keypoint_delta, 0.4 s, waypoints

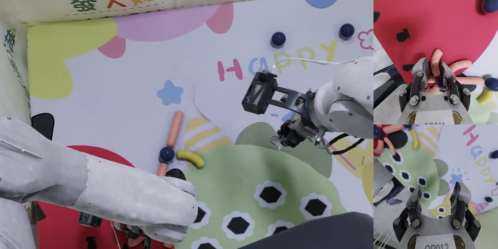R 184 849 282, -30 94 15, 45 0 89, 74. L -129 1026 131, -42 91 8, 18 0 98, 29. Camera 1042, 0 95 32, 100 0 0

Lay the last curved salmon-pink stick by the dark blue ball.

R500500500497500497502499504 L500467501501501504499500495
